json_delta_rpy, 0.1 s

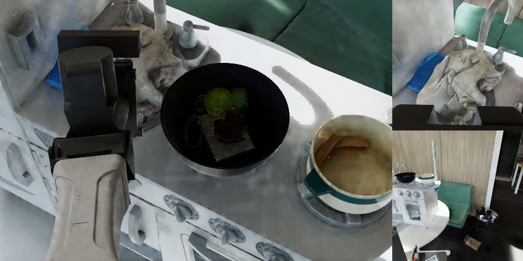R 579 241 61, 81 25 -53, 29 -96 -1, 11. Camera 144 -5 761, 52 16 -84, 28 -96 0

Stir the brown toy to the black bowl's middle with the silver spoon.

{"arm": {"position": {"x": 1.2, "y": 0.2, "z": -3.4}, "rotation": {"roll": 0.7, "pitch": -2.0, "yaw": 0.1}, "grip": 0.00}}
